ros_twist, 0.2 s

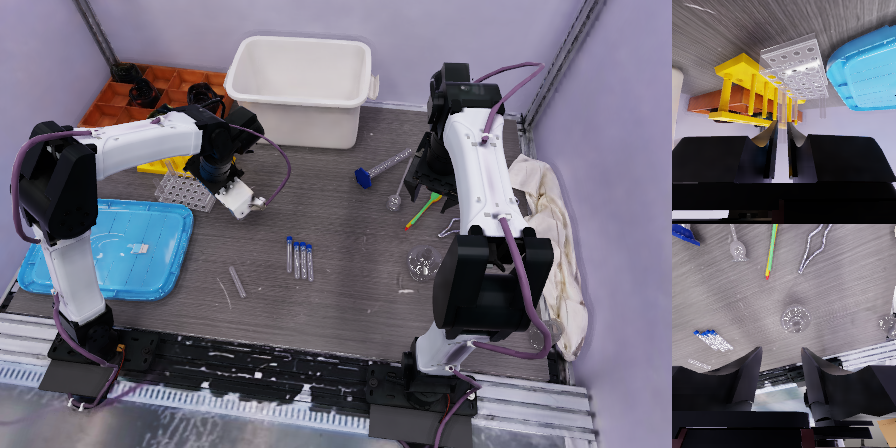R 293 -283 206, 25 -9 -96, -33 -94 0, 51. L 378 205 106, 28 37 -89, -84 53 -5, 11. Camera -171 -168 828, 53 7 -85, 13 -99 0

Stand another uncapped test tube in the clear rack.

right_twist: {linear: {x: 0.000, y: 0.000, z: 0.000}, angular: {x: 0.00, y: 0.00, z: 0.00}}
right_gripper: {position: 0.050}
left_twist: {linear: {x: 0.000, y: 0.000, z: -0.004}, angular: {x: 0.00, y: 0.00, z: 0.00}}
left_gripper: {position: 0.000}
